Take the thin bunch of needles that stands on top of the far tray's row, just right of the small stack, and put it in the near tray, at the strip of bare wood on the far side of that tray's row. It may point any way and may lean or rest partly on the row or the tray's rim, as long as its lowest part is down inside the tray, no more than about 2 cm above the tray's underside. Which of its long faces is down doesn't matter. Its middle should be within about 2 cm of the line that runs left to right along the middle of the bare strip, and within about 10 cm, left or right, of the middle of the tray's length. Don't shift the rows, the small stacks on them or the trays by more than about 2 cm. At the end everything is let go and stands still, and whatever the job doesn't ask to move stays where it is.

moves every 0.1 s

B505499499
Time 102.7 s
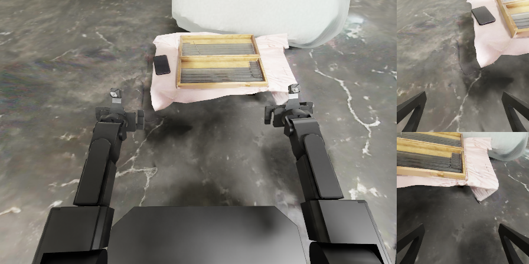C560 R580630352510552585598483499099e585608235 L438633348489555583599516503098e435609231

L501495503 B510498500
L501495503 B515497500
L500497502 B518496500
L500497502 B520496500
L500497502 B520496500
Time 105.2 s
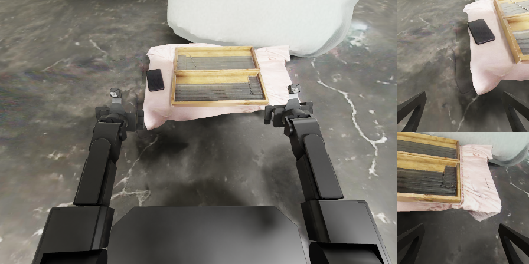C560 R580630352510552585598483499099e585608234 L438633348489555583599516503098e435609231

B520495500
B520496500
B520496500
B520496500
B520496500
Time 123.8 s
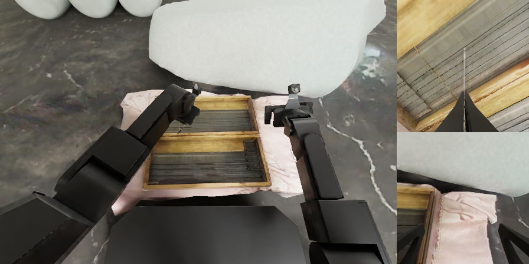C560 R580630352510552585598483499099e585608234 L494648345511598514582499443000e441595275

L508498486501520501500e485493504
L507498486501520501500e485491506
L506497488502520501500
L507493492503519500500
L509492492503520500500
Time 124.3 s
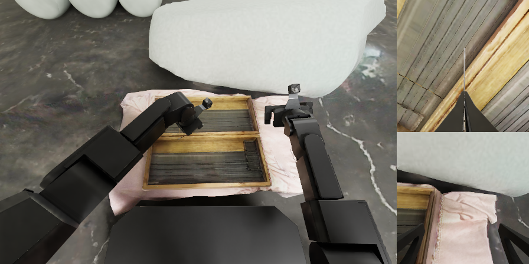C560 R580630352510552585598483499099e585608234 L498650336515599508556498417000e436592276

L509494490502520500500
L508496490502520500500
L507497490502520500500
L507499490502519500500
L506501490501519500500e496487514
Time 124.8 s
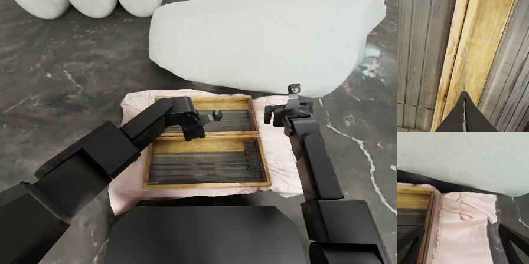C560 R580630352510552585598483499099e585608234 L504650329520598503523498403000e435589280

L504507491501518501500e499487514
L500512494502517502500
L497520497501509503500
L497523499
L499517501
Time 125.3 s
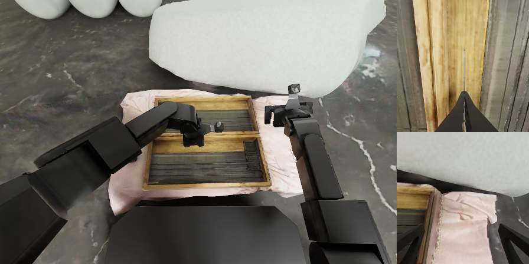C560 R580630352510552585598483499099e585608234 L504657326519598500505499400000e435586283

L503511499
L503507500
L502506500
L502503500
L503501500
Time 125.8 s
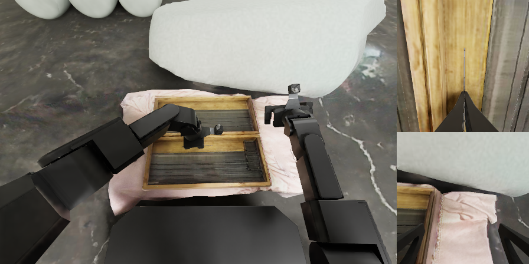C560 R580630352510552585598483499099e585608234 L504660326519598500505499400000e437586284

L503500500500501500514
L503500500500501500513
L503500500501501500510
L503499501
L503499500
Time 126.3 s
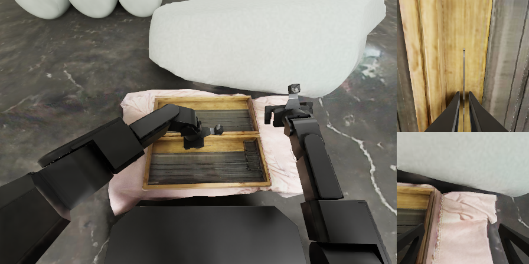C560 R580630352510552585598483499099e585608234 L504660326519598499505498400011e437586284

L503499500
L503491501
L503483500
L504470501501500499513
L503460503502501498513
L502465505503501498520
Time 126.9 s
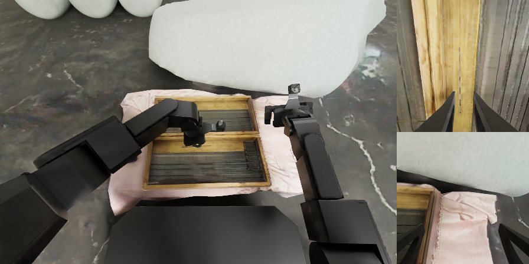C560 R580630352510552585598483499099e585608234 L504651324517599498505497400026e435586283

L502473505503501498515
L503483504502501498508
L501490504
L499494504
L499494504
L500494504
L500494504
L500494504
L500494504
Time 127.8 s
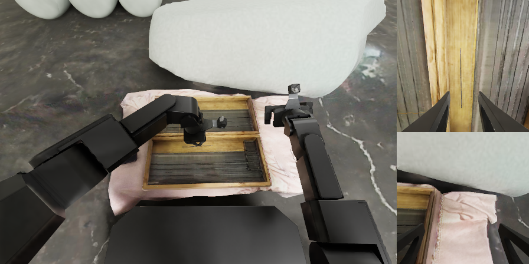C560 R580630352510552585598483499099e585608234 L505647325518598499504498400036e434585283

L500494504
L500495503
L500497502
hold
hold
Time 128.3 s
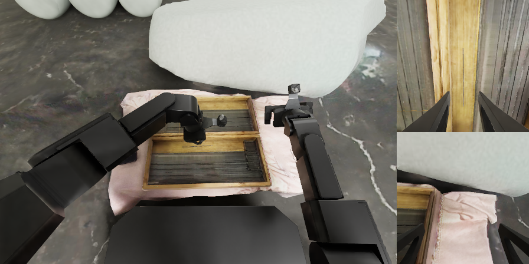C560 R580630352510552585598483499099e585608234 L505646326518598500504499400036e433585284

hold
hold
hold
hold
hold
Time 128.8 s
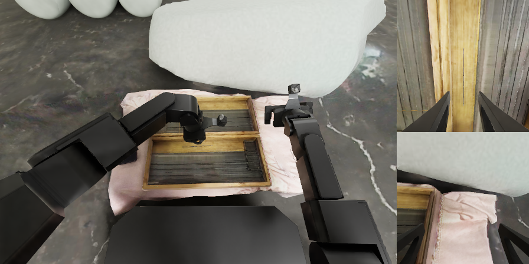C560 R580630352510552585598483499099e585608234 L504646326518598500504499400036e433585284

hold
hold
hold
hold
hold
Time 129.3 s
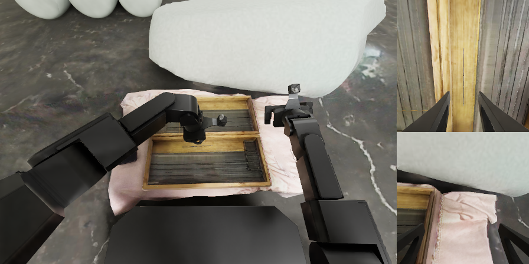C560 R580630352510552585598483499099e585608234 L504646326518598500504499400036e433585284

done
